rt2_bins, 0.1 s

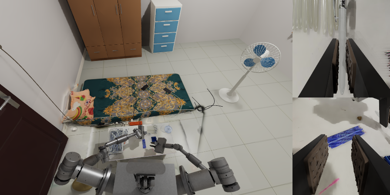R 356 -60 105, 24 74 -62, 95 -31 0, 24. L 503 24 33, 25 -30 -92, -97 -6 -25, 7. Camera -87 4 1498, 62 1 -79, 3 -100 1

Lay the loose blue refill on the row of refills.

0 128 128 128 128 128 128 176 128 128 123 128 128 128 243
